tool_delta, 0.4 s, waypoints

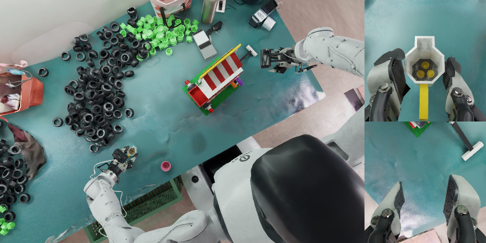R 380 1006 289, -34 94 1, 2 0 100, 50. L -259 1206 -102, 50 56 66, 80 -1 -60, 43. Camera 1265, 0 100 4, 100 0 0

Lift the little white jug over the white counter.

R500500500500500500501 L525465520482492516457
